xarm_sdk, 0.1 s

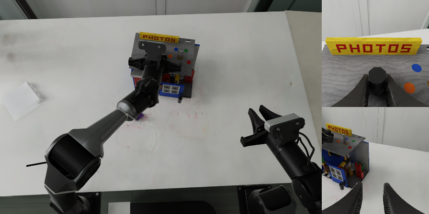R 223 -231 304, 89 25 -38, 27 -96 -1, 25. L 469 29 211, 86 -13 -50, -16 -99 -1, 18. Camera 4 38 957, 35 -2 -94, -3 -100 1
right.set_servo_cartesian([222.5, -231.5, 304.5, -179.0, -67.8, 14.9])
right.set_gripper_position(211)
left.set_servo_cartesian([468.6, 28.9, 211.5, -179.0, -60.2, -10.0])
left.set_gripper_position(153)

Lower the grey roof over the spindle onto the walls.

right.set_servo_cartesian([222.5, -231.4, 304.5, -178.9, -67.9, 14.8])
right.set_gripper_position(213)
left.set_servo_cartesian([469.4, 29.8, 205.3, -179.0, -60.1, -9.9])
left.set_gripper_position(0)
